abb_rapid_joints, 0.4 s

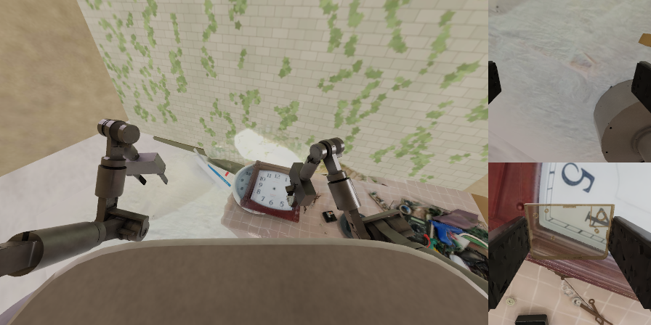R joints 136 -87 -109 -80 25 123 -69, 435 -209 93, -4 9 -100, 100 7 -4, 52. L joints -119 -87 104 -109 -13 134 -22, 487 430 185, 4 -1 -100, 1 -100 1, 94. Torso joints 57. Base. Camera 57 3 815, 65 2 -76, 0 -100 -2
T_ROB_R: MoveAbsJ [135.9,-86.5,-108.9,-79.9,25.5,122.6,-69.1], vmax, fine, tool0;
T_ROB_R: g_MoveTo 52.5;
T_ROB_L: MoveAbsJ [-119.2,-86.8,104.3,-108.8,-13.4,133.7,-21.5], vmax, fine, tool0;
T_ROB_L: g_MoveTo 93.7;
Set_torso [57.0];
Set_base [0.0,0.0,0.0];

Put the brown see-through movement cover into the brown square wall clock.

T_ROB_R: MoveAbsJ [143.1,-96.6,-115.5,-62.6,19.9,113.6,-66.7], vmax, fine, tool0;
T_ROB_R: g_MoveTo 11.0;
